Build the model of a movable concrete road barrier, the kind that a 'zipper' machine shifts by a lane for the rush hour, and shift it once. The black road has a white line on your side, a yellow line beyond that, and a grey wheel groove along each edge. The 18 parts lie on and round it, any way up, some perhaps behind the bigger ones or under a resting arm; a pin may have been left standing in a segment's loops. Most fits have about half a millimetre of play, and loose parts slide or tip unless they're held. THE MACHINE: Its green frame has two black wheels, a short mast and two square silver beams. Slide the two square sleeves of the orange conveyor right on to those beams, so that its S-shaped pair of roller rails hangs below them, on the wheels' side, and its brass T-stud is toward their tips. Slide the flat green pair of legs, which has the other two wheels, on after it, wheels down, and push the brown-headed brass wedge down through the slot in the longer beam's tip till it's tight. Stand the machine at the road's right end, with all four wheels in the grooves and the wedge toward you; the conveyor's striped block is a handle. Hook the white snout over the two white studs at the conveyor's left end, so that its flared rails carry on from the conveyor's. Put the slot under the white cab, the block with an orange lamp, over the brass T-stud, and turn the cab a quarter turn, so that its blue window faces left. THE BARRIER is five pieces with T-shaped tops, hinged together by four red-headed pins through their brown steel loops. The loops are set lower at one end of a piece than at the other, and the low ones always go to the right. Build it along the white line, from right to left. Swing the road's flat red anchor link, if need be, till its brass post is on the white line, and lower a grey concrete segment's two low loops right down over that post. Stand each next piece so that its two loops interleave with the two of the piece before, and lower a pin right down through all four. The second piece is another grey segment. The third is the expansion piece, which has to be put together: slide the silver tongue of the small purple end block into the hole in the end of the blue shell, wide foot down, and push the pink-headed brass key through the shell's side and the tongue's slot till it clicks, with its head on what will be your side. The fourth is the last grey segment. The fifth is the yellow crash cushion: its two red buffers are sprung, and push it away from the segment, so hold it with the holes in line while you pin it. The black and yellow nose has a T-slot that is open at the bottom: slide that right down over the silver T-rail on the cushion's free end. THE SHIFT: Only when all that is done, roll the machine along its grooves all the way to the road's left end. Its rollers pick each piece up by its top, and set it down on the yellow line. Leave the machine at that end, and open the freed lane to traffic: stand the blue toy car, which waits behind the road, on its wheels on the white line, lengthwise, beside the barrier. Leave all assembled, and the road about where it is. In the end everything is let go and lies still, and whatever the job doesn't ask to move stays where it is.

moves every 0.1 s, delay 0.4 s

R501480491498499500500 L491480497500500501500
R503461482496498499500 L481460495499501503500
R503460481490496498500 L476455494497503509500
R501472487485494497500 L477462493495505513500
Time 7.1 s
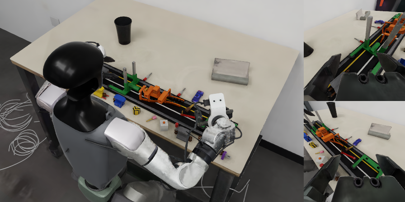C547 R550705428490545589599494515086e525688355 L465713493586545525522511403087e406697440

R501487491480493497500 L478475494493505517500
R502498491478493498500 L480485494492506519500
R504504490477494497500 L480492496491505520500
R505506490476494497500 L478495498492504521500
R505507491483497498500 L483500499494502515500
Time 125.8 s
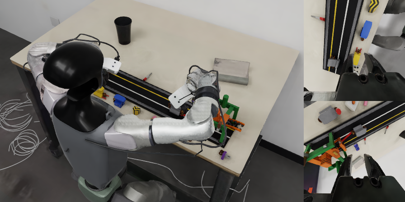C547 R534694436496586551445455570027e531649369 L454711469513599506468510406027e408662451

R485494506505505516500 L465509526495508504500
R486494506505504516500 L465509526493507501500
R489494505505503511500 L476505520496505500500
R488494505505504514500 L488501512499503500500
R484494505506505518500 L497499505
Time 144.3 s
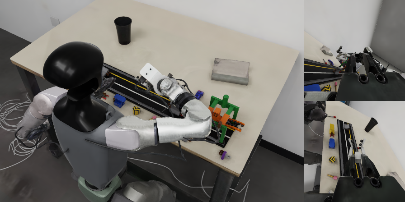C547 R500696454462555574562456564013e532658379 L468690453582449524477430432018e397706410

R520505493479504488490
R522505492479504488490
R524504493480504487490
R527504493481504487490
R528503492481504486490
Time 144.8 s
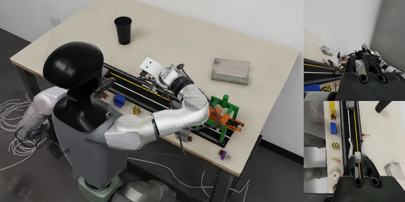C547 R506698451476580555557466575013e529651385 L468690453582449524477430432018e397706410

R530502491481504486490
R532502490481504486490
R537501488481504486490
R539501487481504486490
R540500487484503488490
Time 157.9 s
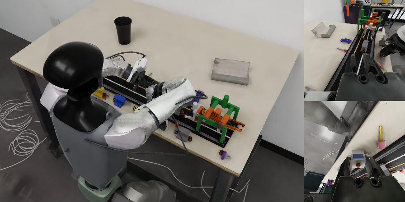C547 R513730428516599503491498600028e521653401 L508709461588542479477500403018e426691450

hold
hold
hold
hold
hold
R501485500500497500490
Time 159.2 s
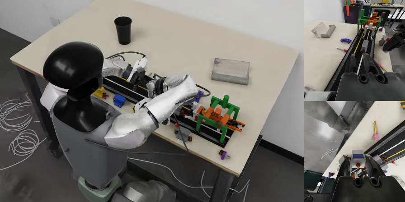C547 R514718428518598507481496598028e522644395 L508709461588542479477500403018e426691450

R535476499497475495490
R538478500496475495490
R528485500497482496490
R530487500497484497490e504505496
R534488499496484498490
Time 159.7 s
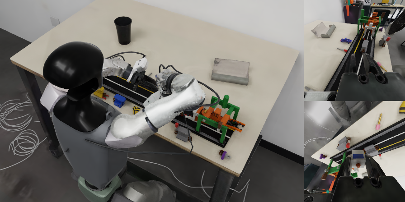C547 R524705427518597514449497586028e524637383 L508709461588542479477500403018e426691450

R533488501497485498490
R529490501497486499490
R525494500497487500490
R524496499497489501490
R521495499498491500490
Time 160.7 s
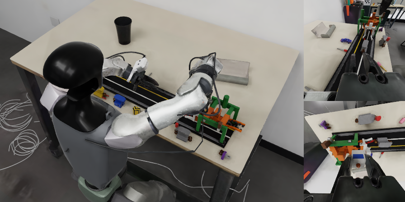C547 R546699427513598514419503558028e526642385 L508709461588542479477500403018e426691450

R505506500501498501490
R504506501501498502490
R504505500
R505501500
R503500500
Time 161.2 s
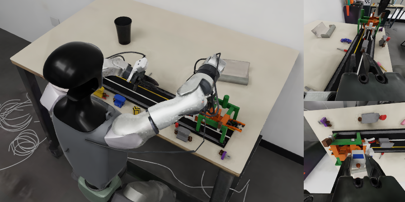C547 R548701427509599514417500555028e527644387 L508709461588542479477500403018e426691450

R503499499
hold
hold
R502499499
hold
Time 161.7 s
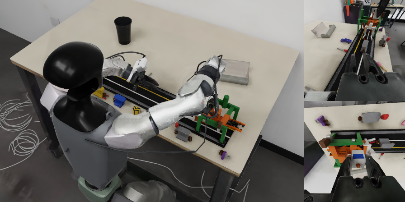C547 R549702427507599516416497554028e527646387 L508709461588542479477500403018e426691450

hold
hold
hold
hold
R500501500
R500503499499500500490
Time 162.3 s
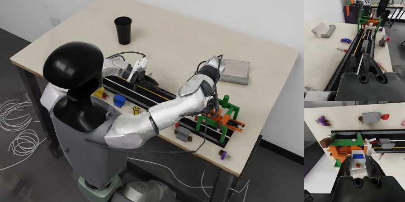C547 R549702427507599515416498554028e527646388 L508709461588542479477500403018e426691450

R499504499
R500505499
R500505499
R500505499
R499506499
R499507499
R499508499
R500508499
R500506499
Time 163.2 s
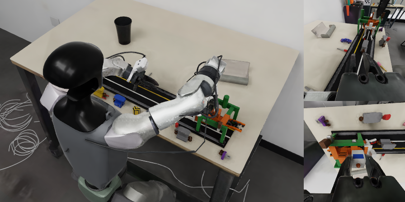C547 R549703427508599514416499554028e527646388 L508709461588542479477500403018e426691450

R500504499e499498501
R500503499e499497501
R500502498
R498502500
R498501500
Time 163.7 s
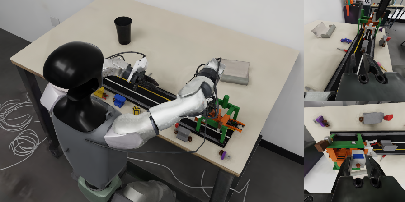C547 R549705427508599514416499554028e527647388 L508709461588542479477500403018e426691450

hold
hold
hold
hold
hold
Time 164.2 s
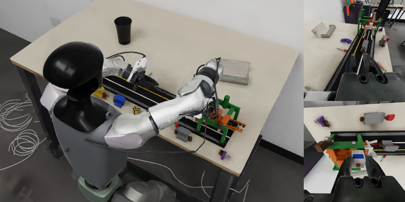C547 R549705427508599514416499554028e527646388 L508709461588542479477500403018e426691450

R500501499500508500490
R500501499500516500490
R500501500500522501490
R500501500500524501490
R499501501500524501490
R499501501500524501490
R499500501500524501490
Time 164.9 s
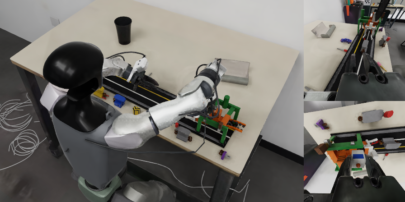C547 R549705426510599513425499566028e527646387 L508709461588542479477500403018e426691450

R499500501501524501490
R499500500501524501490
R500500500500524501490
R499500501500524501490
R499500501500524500490
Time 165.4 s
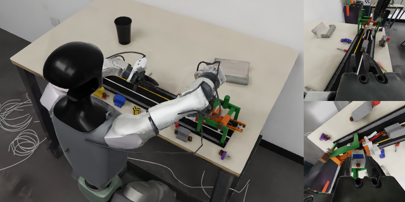C547 R549705427514599509452499588028e527645386 L508709461588542479477500403018e426691450

R499500501500524500490
R499500501500524500490
R499500501500524500490
R499500501500524500490e501503502
R499500501500524501490e501504503
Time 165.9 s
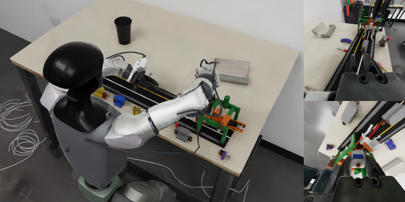C547 R550705426516599504486498599028e527644385 L508709461588542479477500403018e426691450

R498499502501524501490
R498500502500524501490
R498500502500524500490
R498500502500524500490
R500500501501524500490
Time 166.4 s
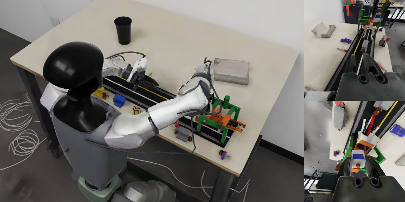C547 R550705426516599498521498598028e527644387 L508709461588542479477500403018e426691450

R499500502501515501490
R499500502501507501490
R499500503
R499500503
R499500503
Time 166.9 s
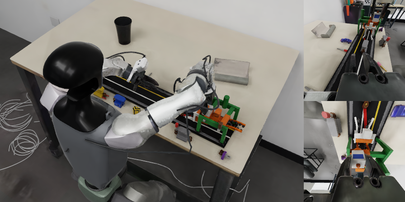C547 R550705426515599493552498585028e526644389 L508709461588542479477500403018e426691450

R499500503
R499500502
hold
hold
hold
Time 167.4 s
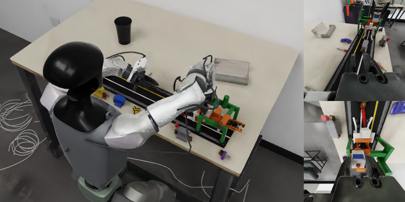C547 R549706426514599492554499584028e526645390 L508709461588542479477500403018e426691450

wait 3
L509501489503500498494
L519503478505500496494
L523505470507501495500
L524508469507501495500
L524508469508502495500
L524508469507502496500
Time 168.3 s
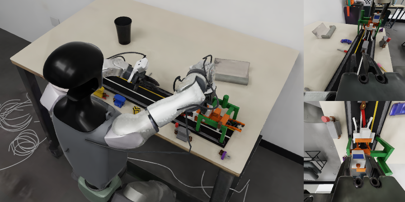C547 R549705426514599493554499584028e526645390 L511709458589540480477503403013e427692450

L523508469507503496488
L524508467507503495488
L523508470507503495500
L523510471507503496500
L522510470508504496500
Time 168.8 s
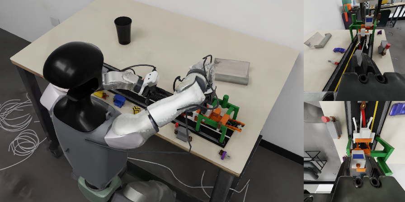C547 R549706426514599493554499584028e526645390 L522711445592535482476514404004e434697446

L521509471508504495500
L515507481506503496500
L513506485505502497500
L513505487504502498500
L513505485504503498500
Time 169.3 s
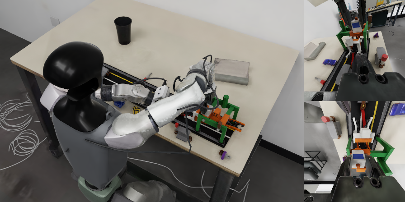C547 R549706426514599493554499584028e526645390 L532713432594529480473525407000e443700441

L511505488504502498500
L508505489503502498500
L506503491
L506503493
L507503494
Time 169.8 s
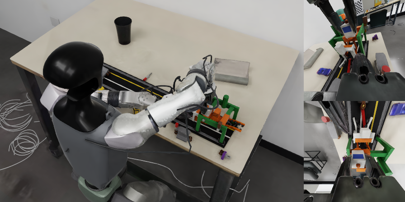C547 R549706426514599493554499584028e526645390 L537715427594526480472530409000e448700437

L508503493
L508504493
L505503494
L502502495
L500501495
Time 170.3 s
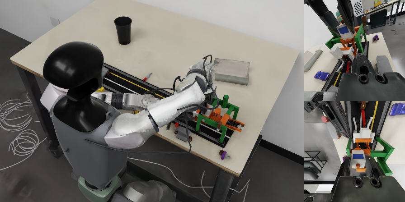C547 R549706426514599493554499584028e526645390 L541715426595525480472532409000e451700435

L500501495
L500501495
L500501495
L500501495
L500501497
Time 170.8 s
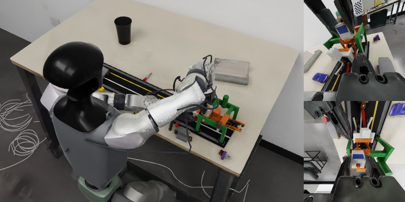C547 R549706426514599493554499584028e526645390 L542716425595525480472532409000e453700434

L500500498
hold
hold
hold
R499500500 L501500499
R499500501 L502500498
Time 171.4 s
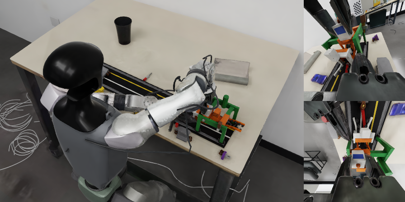C547 R549706426514599493553499584028e526645390 L542716424594525479471532410000e453700434

R498500501 L503500499
R498500501 L503500499
R498500501 L502500499
R497500502
R497500501
R498499501
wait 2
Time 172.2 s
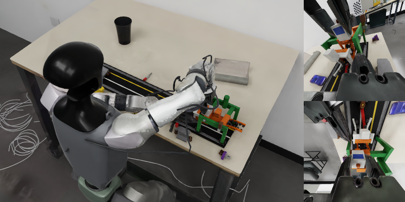C547 R549706426515599493554498584028e526645390 L542716424594526479471532410000e454699434

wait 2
R500500501
R501500502500501499490
R501500501500501499514
R501500500500501499512
R501500500501501499510
R502499499
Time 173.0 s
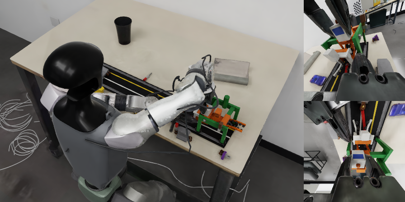C547 R549706426514599492553499585028e525645390 L543716424594526479471532410000e454699434

R502499499
R502499499
R501487500
R499476501
R500472496503502499500 L486497504
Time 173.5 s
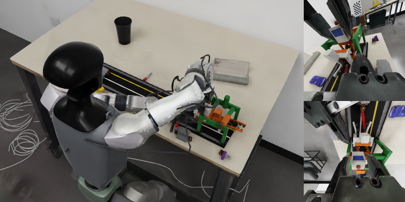C547 R548706427515599492553499585038e525644391 L543716424594525479471532410000e454700434

R503476491506504498500 L472493507
R503485490505504499500 L474491504
R507495485507504498500 L475489504502503502540
R512501480510506497500 L473490511506504504540
R512502480509506497500 L475494513506504505540
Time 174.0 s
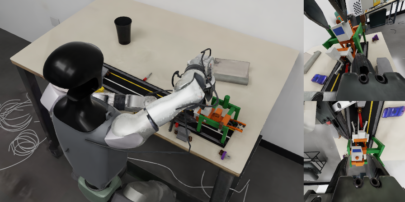C547 R549697426515599497556494583038e525641387 L538716427594527480472534410000e450700436

R512504479510505497500 L479492514508507505533
R516504476512506496500 L480493520512509507520
R518504473515508495462 L474494530517509509508
R514504478515507494462 L473495528517510509500
R507503488509504496476 L481497518511507506500
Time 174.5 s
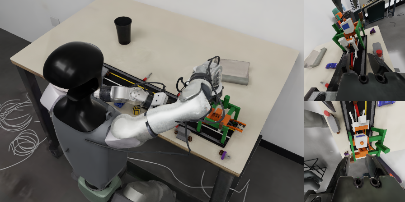C547 R553696418518598509563481576038e527639373 L528713431591533477464540416055e439697444

R502502496503500497495 L481496518512507505500
L476496522514507505500
L480496521513505504500
L479496519513506504500
L475495522515507505500
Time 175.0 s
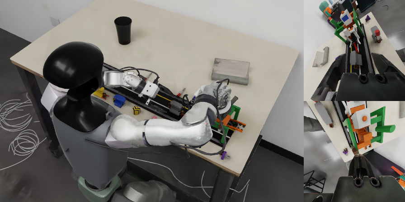C547 R558697409525594525570465562000e527642360 L518712441583549475449552431063e433689451

L478495522513505504500
L477496520513506503500
L473496522515507504500
L476496522514505503500
L476496521514505504500
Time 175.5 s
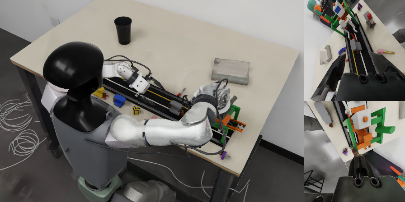C547 R558697409526594524569465563000e527642360 L507711451576561479438560450063e426683454

L472497524516506504500
L475497523514504504500
L475497522515505504500
L472497523516505504500
L475497522514503503500
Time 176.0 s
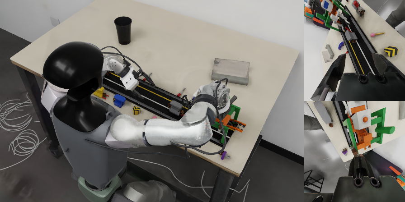C547 R558697410526594524568465564000e527642360 L496711458570570485430564470063e420678454

L474498521515504503500
L471499524517505504500
L475498521514503503500
L475499521514503503500
L470499524517503504500
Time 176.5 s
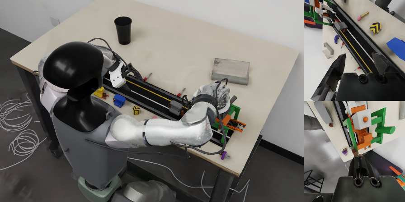C547 R558697410526594524568465564000e527642360 L486711464564576493423564491063e413674453

L475499520514503503500
L475499520515504503500
L472501522517504504500
L464503528521504507500
L465503527522505507500
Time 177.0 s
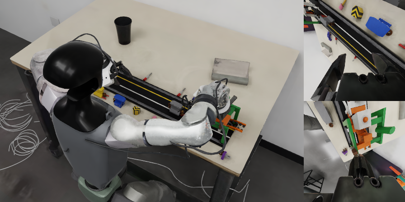C547 R558697410526594524568465564000e527642360 L473712472558581507419557512063e407670451

L467504526522506507500
L467505526523506508500
L469505526523506508500
L470505527523506508500
L480502521516503505500
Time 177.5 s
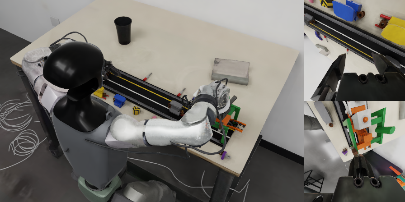C547 R558697410526594524568465564000e527642360 L461715480552582523417543534063e402667448

L483502520515503505500
L484503519514502505500
L481505519514502506500
L485502514510501504500
L487501513509500504500
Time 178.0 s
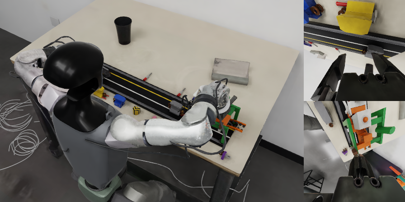C547 R558697410526594524568465564000e527642360 L452718488548578539418524552063e398666445

L487501512508500504500
L487502512508500504500
L488503511507500503500
L488502512507500503500
L488502512507500503500
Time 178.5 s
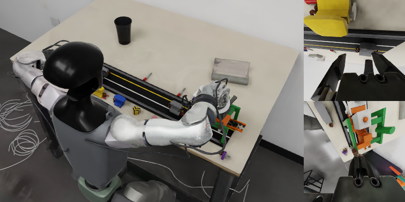C547 R558697410526594524568465564000e527642360 L448721492545575548420511558063e397667444

L489502511506500503500
L489501509505499503500
L491500507503498502500
L492499506502498501500
L492499505
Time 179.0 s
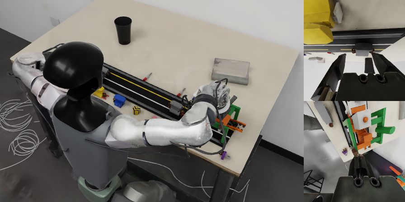C547 R558697410526594524568465564000e527642360 L446722494545572552422503562063e397667444

L492499505
L492499505
L494498505
L497498504
L499498503
